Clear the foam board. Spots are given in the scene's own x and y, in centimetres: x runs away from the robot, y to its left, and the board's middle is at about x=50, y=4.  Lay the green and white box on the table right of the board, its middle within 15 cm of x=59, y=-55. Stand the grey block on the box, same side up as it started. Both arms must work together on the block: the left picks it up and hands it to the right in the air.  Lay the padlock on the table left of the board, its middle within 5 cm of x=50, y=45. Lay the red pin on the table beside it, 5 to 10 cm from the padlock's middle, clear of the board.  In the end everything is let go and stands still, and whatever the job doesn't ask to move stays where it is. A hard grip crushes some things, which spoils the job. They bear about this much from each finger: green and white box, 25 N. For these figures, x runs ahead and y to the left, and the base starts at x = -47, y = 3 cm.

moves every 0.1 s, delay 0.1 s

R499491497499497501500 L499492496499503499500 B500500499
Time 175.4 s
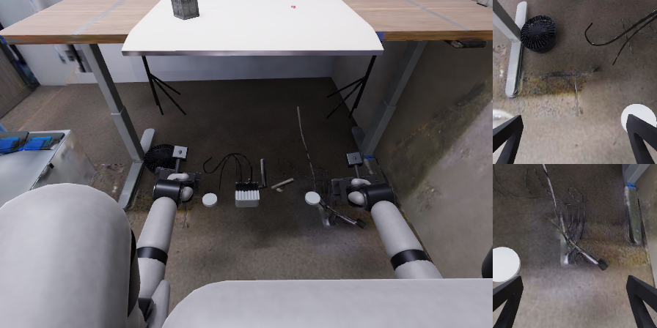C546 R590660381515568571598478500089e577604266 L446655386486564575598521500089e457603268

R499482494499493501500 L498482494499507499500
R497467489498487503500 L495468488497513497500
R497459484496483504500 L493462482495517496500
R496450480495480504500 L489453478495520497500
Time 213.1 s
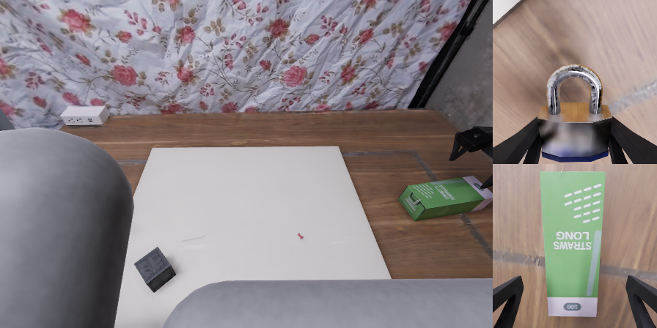C545 R632607347482598496482501598088e620530267 L396625329499600501446500416053e409527259

L498530491
L501525496
L503520498
L501510500
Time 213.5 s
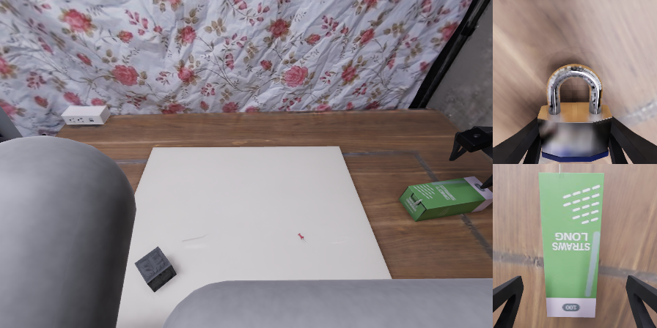C545 R632607347482598496482501598088e620530267 L395635325500600499446499416053e409531260

L498503501
L499500501500500500522
L499500500500500500522
L500501500500501500520
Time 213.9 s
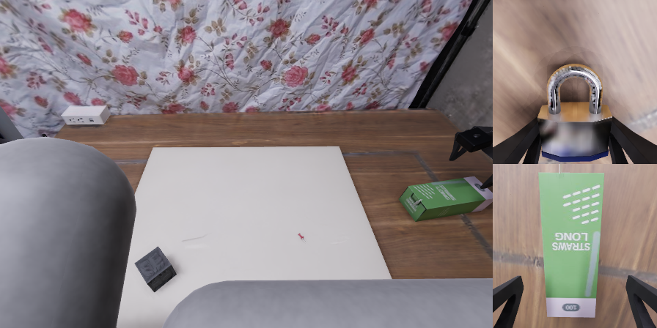C545 R632607347482598496482501598088e620530267 L395637326500600499446499416062e409533260

L501502499
hold
hold
hold
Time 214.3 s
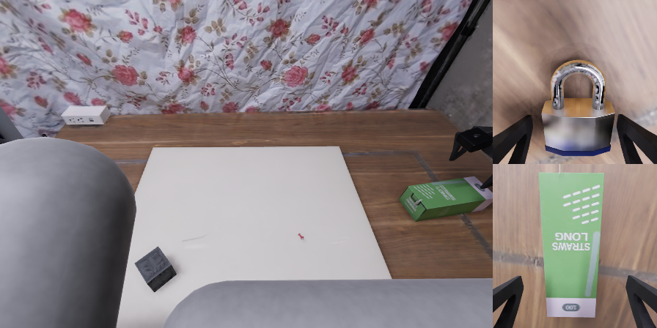C545 R632607347482598496482501598088e620530267 L395637326500600500445500416073e409531260

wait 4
L500489499
L500478499
L508473498
L514471500499501501500
L531483498498502500496
L542492497498503499500
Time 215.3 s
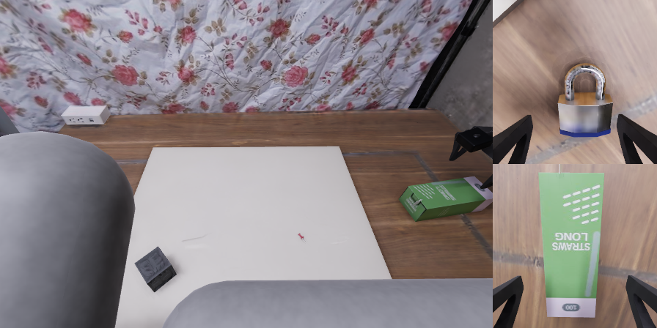C545 R632607347482598496482501598088e620530267 L400628327500600500444500417072e409527258

L557498496497504498493
L563498497497505498495
L567497498498505498493
L569498498498505498495
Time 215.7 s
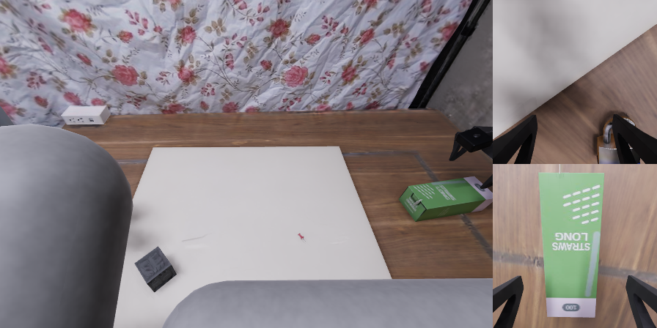C545 R632607347482598496482501598088e620530267 L425628326502600497438499422063e410525258

L570499496497506497493
L569499497497506497495
L569499498498506498493
L570499497498506498495
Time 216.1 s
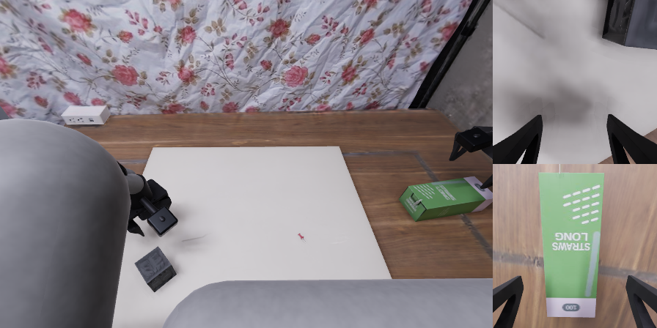C545 R632607347482598496482501598088e620530267 L452628325505600493432498426053e411532262

L571499497497506498493
L570499497497506498500
L571498497498507497493
L572498495498507497495
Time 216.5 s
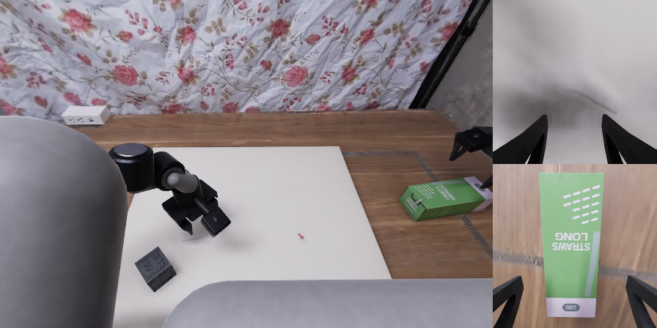C545 R632607347482598496482501598088e620530267 L476629325507599490427498431045e414544269

L571499495497506497493
L572499495497507497500
L570499497497506498493
L571499496497506498495e543519537
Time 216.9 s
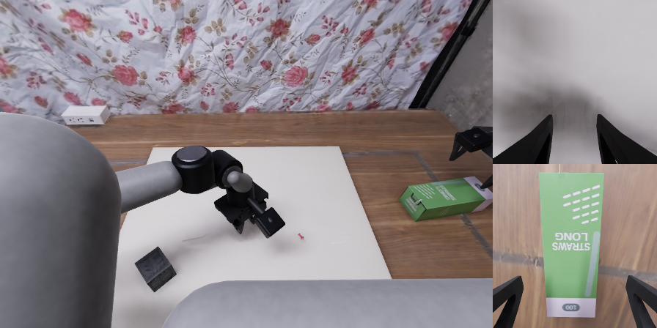C545 R632607347482598496482501598088e620530267 L507629324509599486421499438036e426560282

L566497496498506498494e542508536
L559494499499506498500
L544493501500504498500
L529497497e522495517
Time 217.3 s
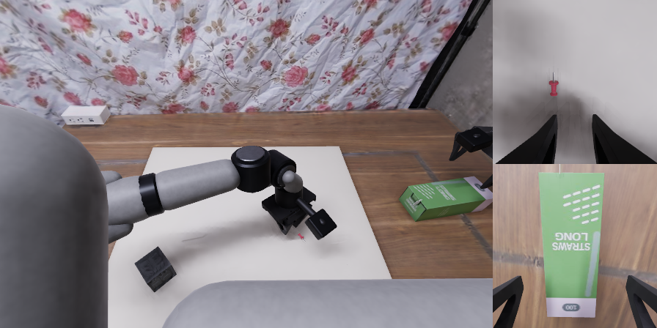C545 R632607347482598496482501598088e620530267 L528629323512598484417501444030e439566292

L512500496e510490511
L503498500
L500497501
L499498500
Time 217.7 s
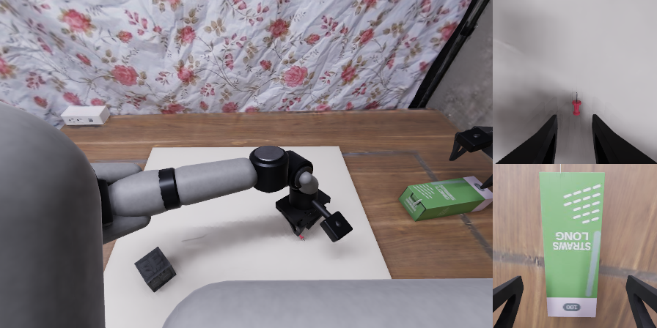C545 R632607347482598496482501598088e620530267 L533630322510598483416500446030e444565295

L499498500
hold
hold
hold
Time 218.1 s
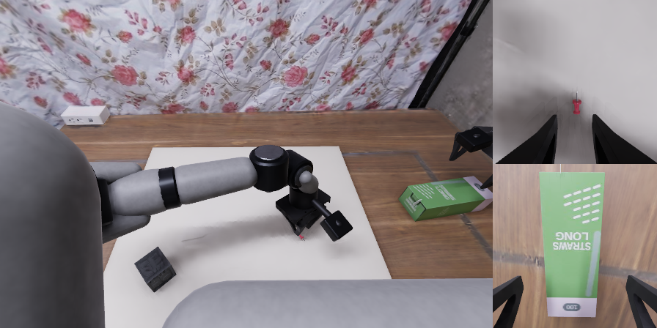C545 R632607347482598496482501598088e620530267 L533629322510598483416499445030e444565296

hold
L500506498499501500500
L500513496
L500516496
L502514494e503496502
L502508496e503494503
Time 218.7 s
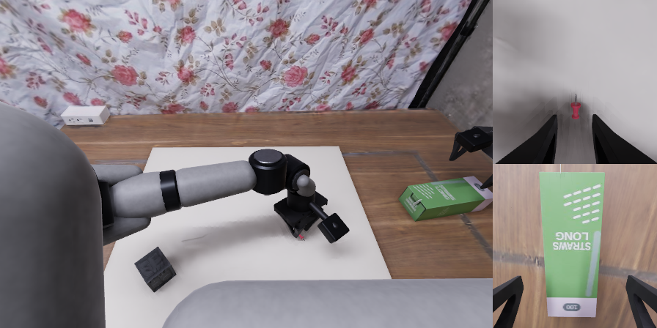C545 R632607347482598496482501598088e620530267 L533634322511598482417499445030e444566295

hold
L500499500500501500492
L500500499500501500492
L500500499500501500485
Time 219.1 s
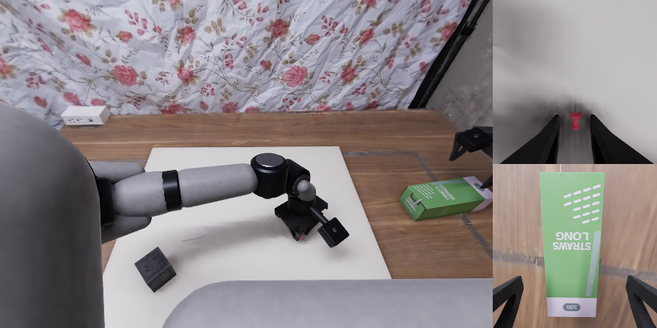C545 R632607347482598496482501598088e620530267 L533635322511598483416499445024e445565296

L500500500500500500487
L500500500500500500489
L500500500500500500493
L500499500500500500494
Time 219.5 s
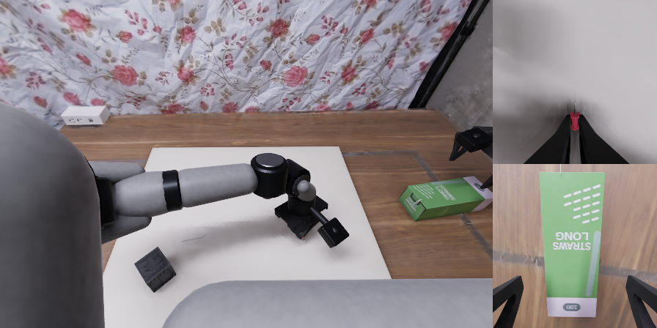C545 R632607347482598496482501598088e620530267 L533635322511598483416499445007e445565296

L500499499500500500495
L500499500500500500495
L500492500
L500485500
L500475500
L498468501e495475507
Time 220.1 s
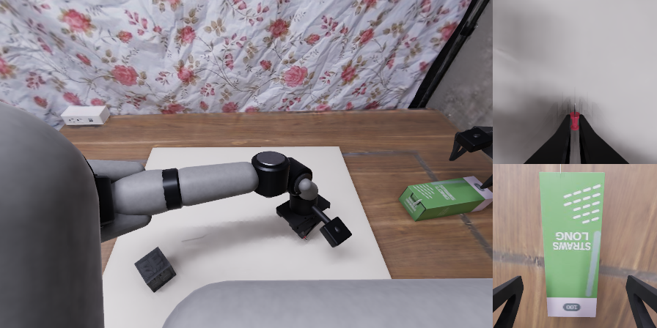C545 R632607347482598496482501598088e620530267 L534631320511598482415500447007e445562297

L497473503e496473507
L497479504
L498490500
L498497499
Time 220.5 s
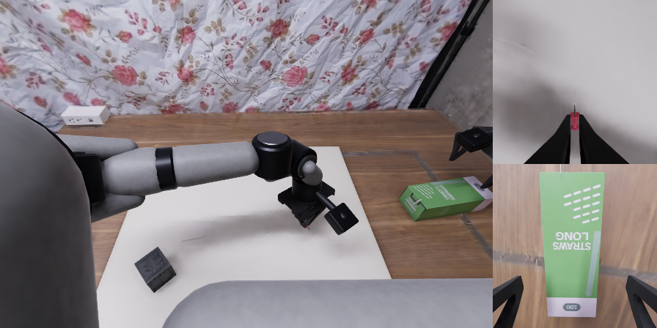C545 R632607347482598496482501598088e620530267 L534623322511598483416500446007e444556299

L498499499
L498499499
L498499499
L498499499
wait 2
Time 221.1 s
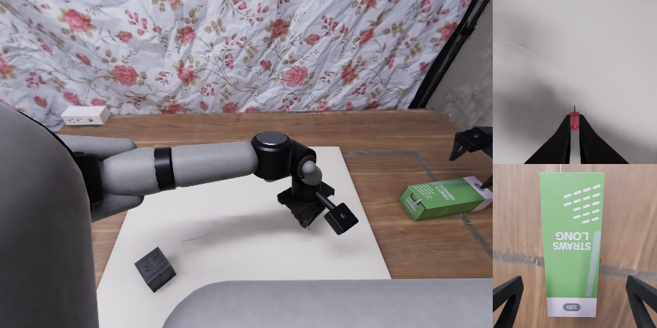C545 R632607347482598496482501598088e620530267 L533623322511598483416500446007e443556298

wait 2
L491495499500497500493
L481491498500494500493
L464487498500489500493
L452485499501484500493
L440486499501480500493e456462466
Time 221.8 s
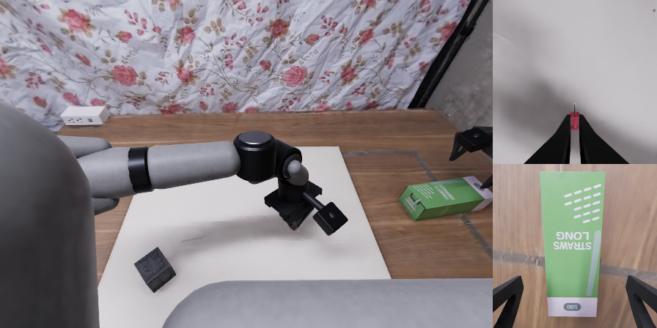C545 R632607347482598496482501598088e620530267 L524619319513598482422499438007e435551293

L435488499501478501494e457456459
L430493498501478502493
L431497495501479501493
L431499495501478500493
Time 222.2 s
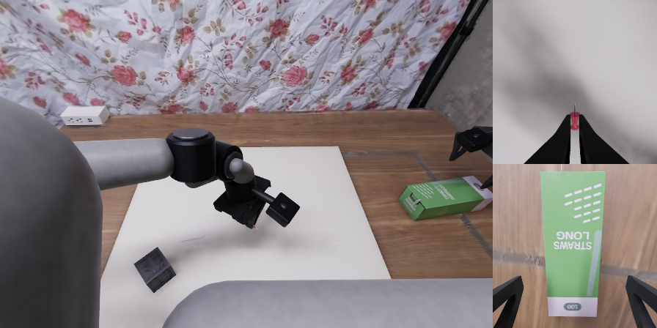C545 R632607347482598496482501598088e620530267 L499615317517598488443499418007e420536278

L432500495500479500493
L432500493500479501493e493456454
L432500494500479501493e500458457
L431498496501479501493
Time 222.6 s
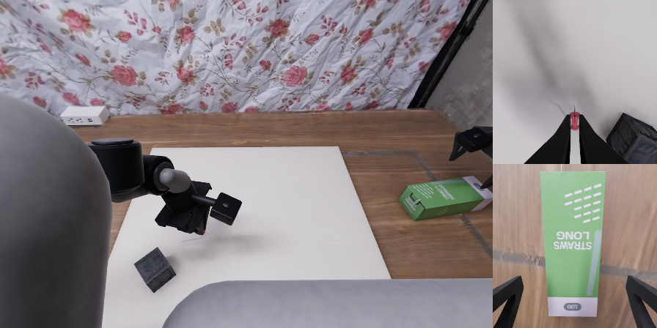C545 R632607347482598496482501598088e620530267 L471616311521597491472497404007e413520257

L429496501503479502493
L431498495501479501493
L431499494501479501493
L432499494501479501493
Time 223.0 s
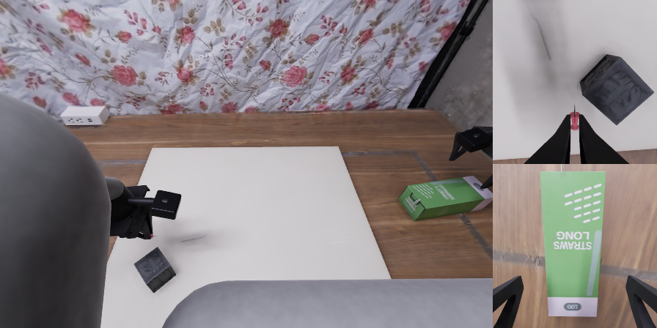C545 R632607347482598496482501598088e620530267 L447615311521598499497499400007e415510246

L433499493500479500493
L434502492500479500493
L433504492500478501493
L436510494501479501493
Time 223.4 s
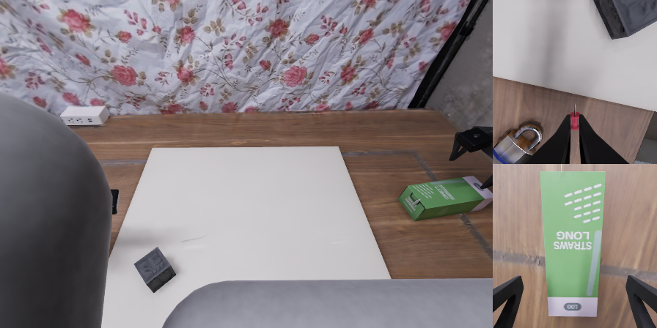C545 R632607347482598496482501598088e620530267 L417616307520598505531498405007e416506241

L437515495501481501494
L450522495500484500493
L464525498500486499493
L482526502501492499493
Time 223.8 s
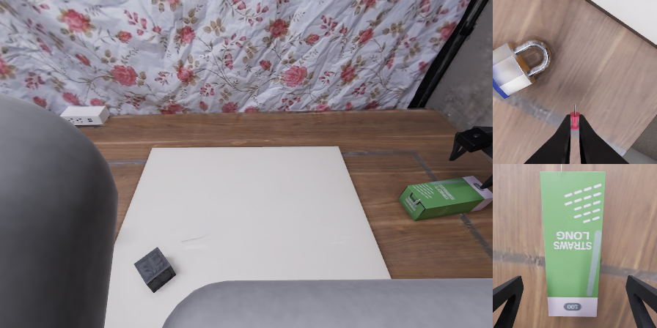C545 R632607347482598496482501598088e620530267 L396622304516598510553499415007e415509243

L489527502
L495526503
L499526503
L503521504
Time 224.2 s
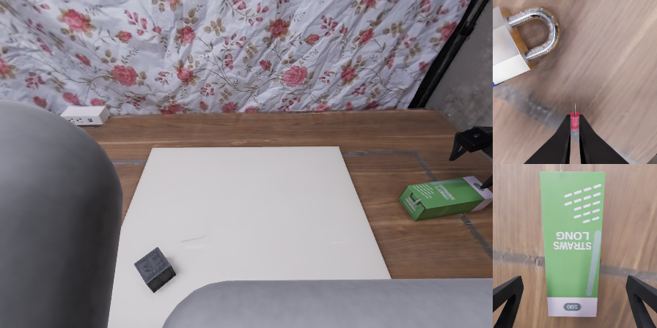C545 R632607347482598496482501598088e620530267 L391632304516598511557499418007e413515248

L503516504
L501507504
L500502504
L500500504501500500518
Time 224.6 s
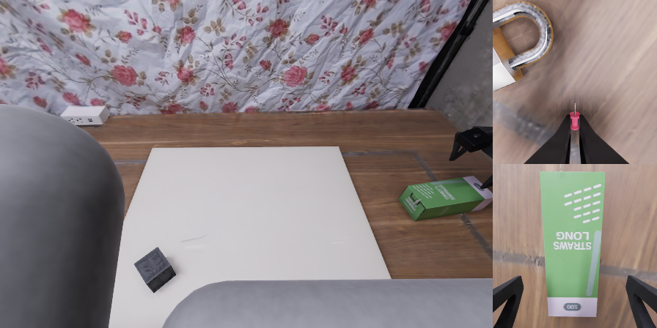C545 R632607347482598496482501598088e620530267 L392637304517598510557499418007e412518251

L500500504501500500518
L500500504501500500515
L500500503
hold
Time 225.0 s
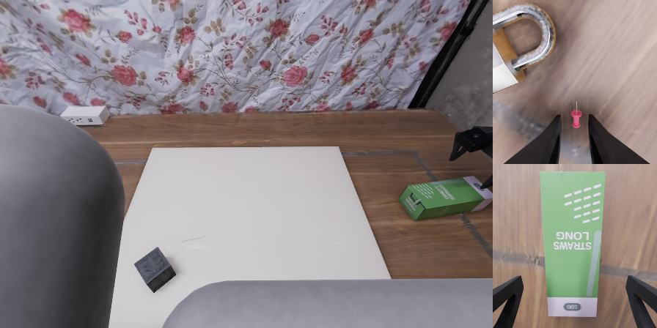C545 R632607347482598496482501598088e620530267 L392637304517598511557499418023e412519251

hold
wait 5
L500488501
L500478501
L505472499501500498500
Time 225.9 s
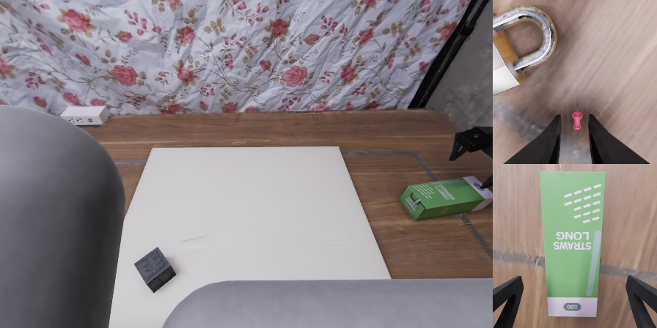C545 R632607347482598496482501598088e620530267 L393636305517598511557500418023e412518251

L508471495502499497500
L525478490506498492513
L539485487509498486513
L552487485513497482521
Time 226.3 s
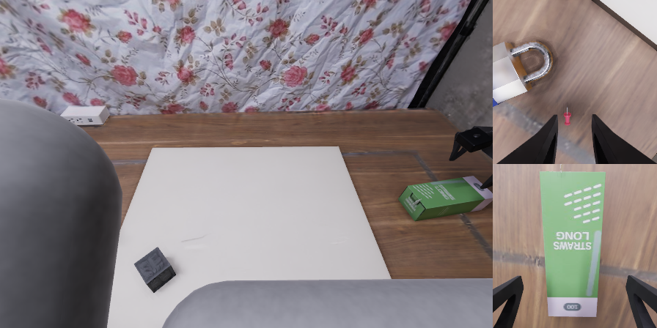C545 R632607347482598496482501598088e620530267 L403626304529594521558500419035e414511244

L558486484515497480515
L563486482515497479522
L562486483515496479515
L558488484514496481520
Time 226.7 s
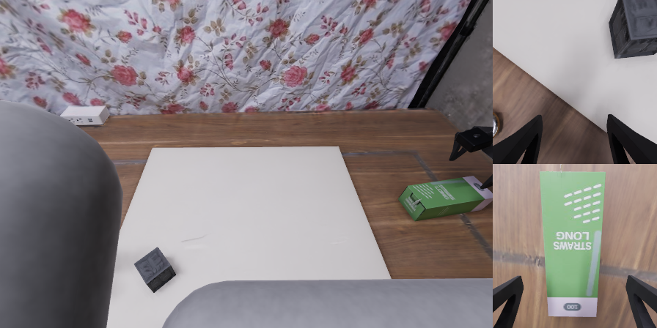C545 R632607347482598496482501598088e620530267 L428621299553574542561501421062e416509241

L553490484513497482513
L539492489509498487511
L531496491505500491505
L515498496503501496500
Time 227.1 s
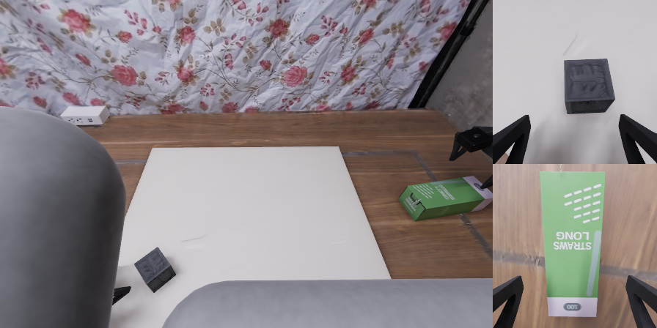C545 R632607347482598496482501598088e620530267 L442618295562557553565501424077e415512242

L507499497
L504500496
L502500496
L502500497
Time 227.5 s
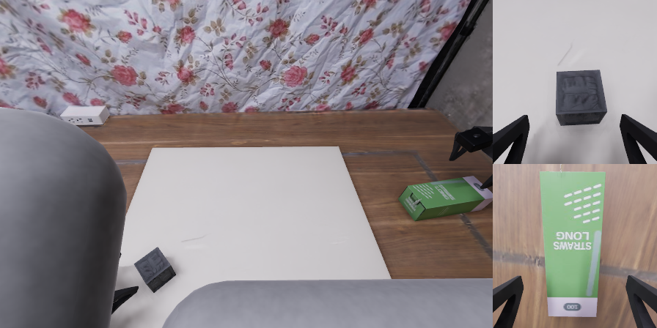C545 R632607347482598496482501598088e620530267 L445617294564554554564501424078e415513242

L502500497
L502500497
L502500498
L501499499
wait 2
L505508502500497500500
L510516505500495500500
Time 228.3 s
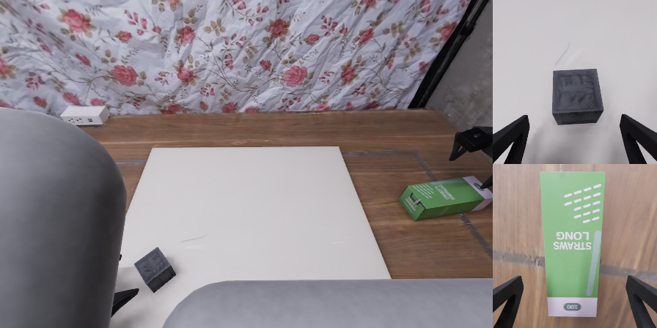C545 R632607347482598496482501598088e620530267 L445618294564554555565501424078e415514243

L516523508499497500495
L517524511499499500495
L512518510500500500491
L508512508500500500494
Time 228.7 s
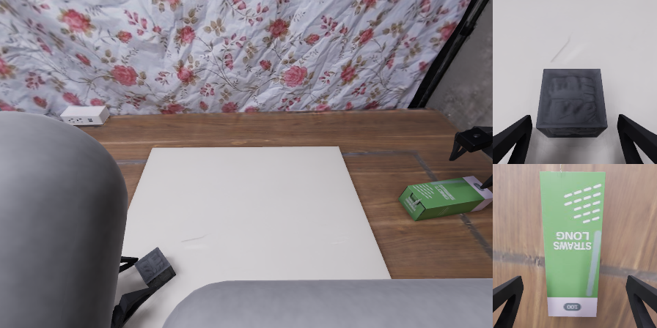C545 R632607347482598496482501598088e620530267 L451626297562555557568500427072e413520247

L502506505500500500485
L499502503500500500485
L498499503501500500485
L499499502501500500485
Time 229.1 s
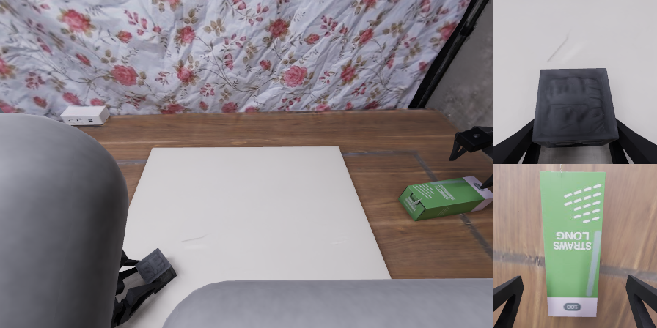C545 R632607347482598496482501598088e620530267 L452629298562555556568499426054e412523249

L499498503500500500492
L499498503500500500485
L499498502501500500492
L499499501500500500492
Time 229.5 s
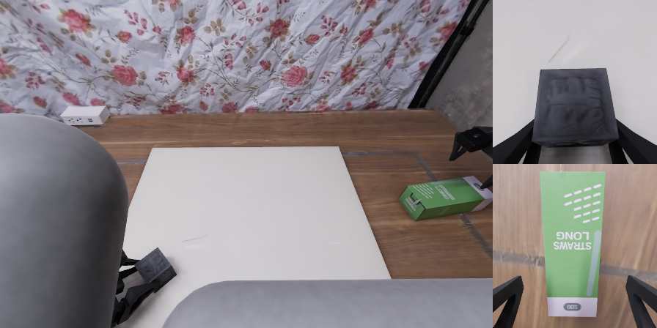C545 R632607347482598496482501598088e620530267 L452629298562555557568500426053e412523249

L500491501500500500492
L500483501
L499473500
L498467499
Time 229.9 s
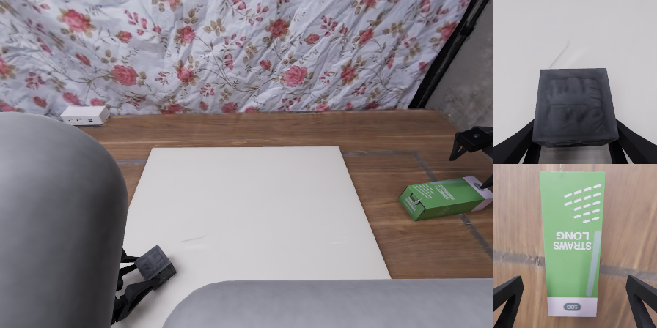C545 R632607347482598496482501598088e620530267 L453624299562554556567500426053e413519247

L498472498
L497479500
L498489499
L500495499
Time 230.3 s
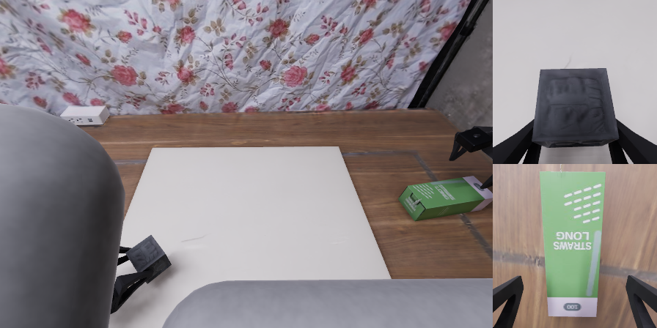C545 R632607347482598496482501598088e620530267 L452616299562554556567500426053e415512242

L501499498
L501499498
L501499499
L501498499
L501498499
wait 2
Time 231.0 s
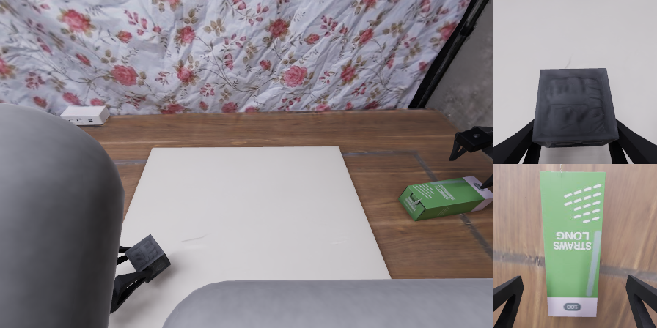C545 R632607347482598496482501598088e620530267 L452615298562555556567500426053e416511241

hold
R490498500500501503500 L507498505500502500490
R479497499500501505500 L515496510500505500490
R461495497499502510500 L530492520501510500490
R451492498500503513500 L539489528502513500490
R442490498500503515500 L550486533502517499490
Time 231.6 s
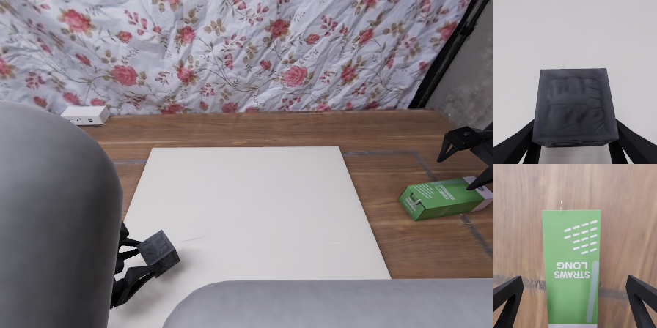C545 R620607346472596495484501599088e620528265 L459615303565556551562499421053e415512242

R438489497499503515500 L553486534501518499490
R436489497499503516500 L554485536501518499490
R436489497499504516500 L555485535501518499490
R437491496499504516495 L556486534501518499490
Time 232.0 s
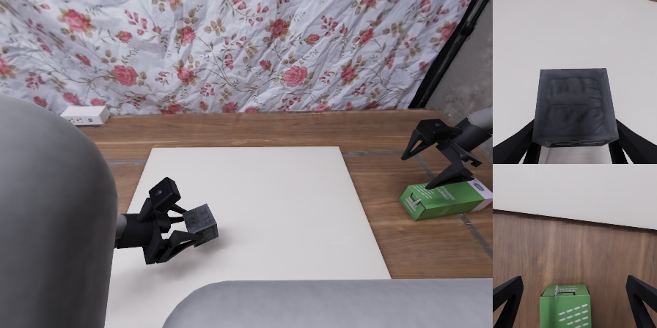C545 R594603344450587494488499599088e620526263 L478610316575556534542499409053e413517250

R436491496499503516496 L556485534501518498490
R436491497499503516495 L556485535501518498490
R435490498499504516500 L553487535501518499490
R432490497499503517500 L550488531501516499490
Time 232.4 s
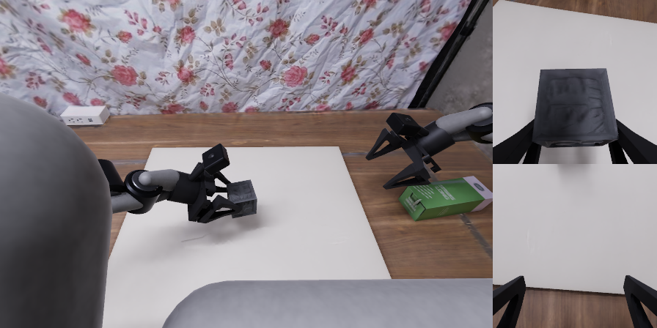C545 R570600342432574496493499600084e620526263 L499606329582556515518499402053e414527264

R431490496499503517500 L546488527501514499490
R438492497499503516500 L533491519501510499490
R443494496498502514500 L524492514501507499490e509516518
R460497496498502510500 L512496507501504500490e504510508
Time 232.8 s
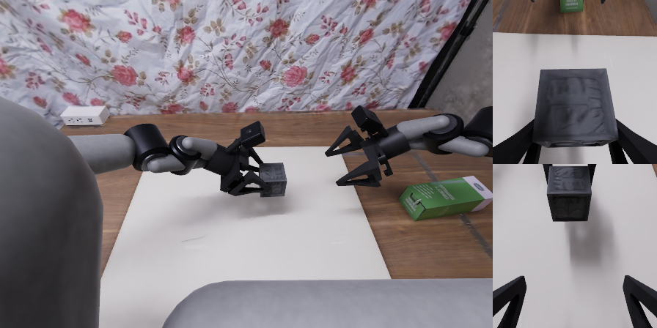C545 R545596341418557499498499600083e619530266 L514602339584555501501499400053e419535278

R471497497499501507500 L504500504
R486498500500501504500e501510502 L501504498
R495500500e501507500 L500502499
hold
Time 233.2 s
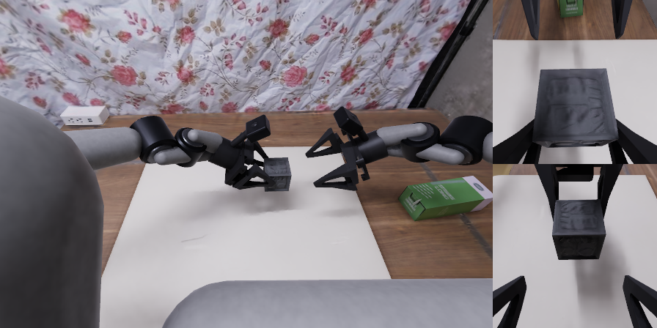C545 R535595340413549499499500600083e619535268 L516601340584555500500500400053e420537279

hold
hold
R492502501499500500495
R484505501499500500495
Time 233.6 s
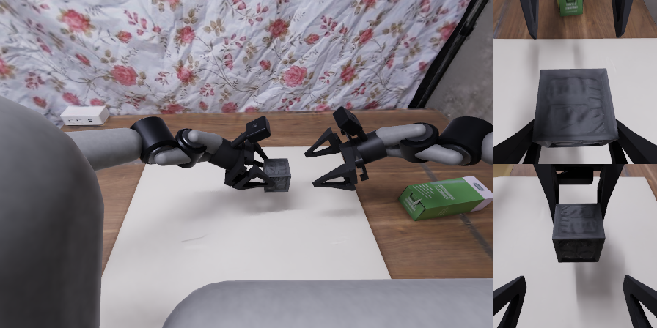C545 R535595340413549499499500600082e619536268 L515601340584555500500500400053e420537279

R474506502500499500494
R468509501
R471507500500498501500
R477504500
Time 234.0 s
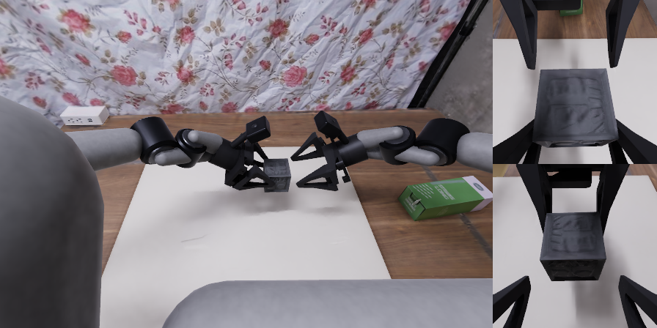C545 R526598341413550498499501600076e617541272 L515601340584555500500500400053e420537279

R486504501501499500492
R490505501500500500492
R495504501500500500485
R498502500500500499485
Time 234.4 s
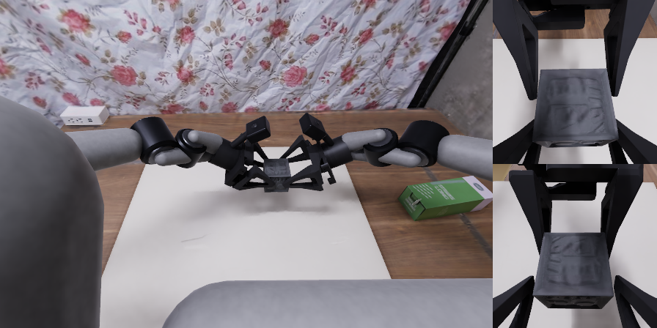C545 R519599341413549497497500600063e615545275 L515601340584555500500500400053e420537279

R500501500500500499485
R500501500500500500485
R501501500500501500485
R500500501500500500485
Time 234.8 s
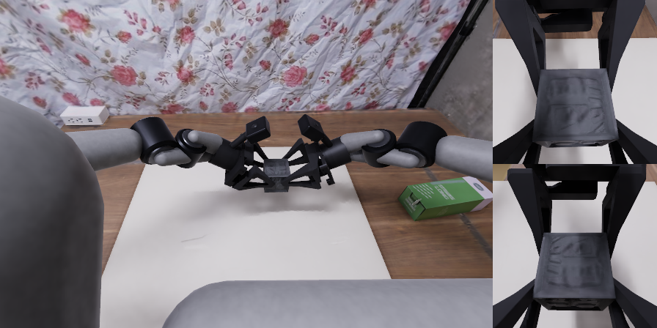C545 R519600340413549497497500600053e615546275 L515601340584555500500500400053e420537279

R500500501500500500492
R500500501500500500492
R501500500500500500492
hold
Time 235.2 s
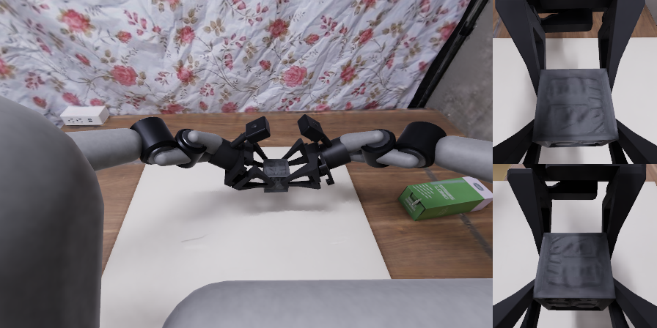C545 R519600340413549497497500600053e615546275 L515601340583555500500500400053e420537279

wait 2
L500499500500499500521
L500499500500499500521
L500500500500500500516
R498497499 L500499500
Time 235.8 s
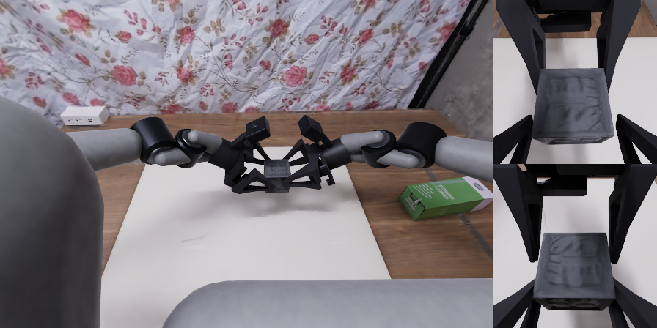C545 R520601341413549497497501600053e615546275 L515601340583555500500500400072e420537279

R498497499
R499497500
R499498500
R509498500 L490498500
R520498500 L480495500
R541501499500509499490 L465493500499500500510
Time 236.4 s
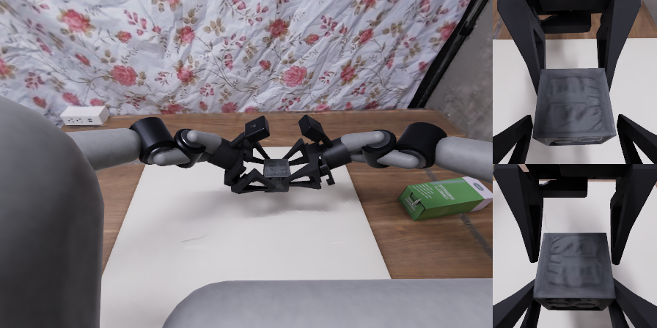C545 R521600340413548497496500600053e616544274 L514601340584555500499501400073e419536278

R557502501500517499490 L457491500499499500510
R568505499499524499490 L462491502500499500508
R570507497499526499490 L471493502
R571507494499526499490 L486495501
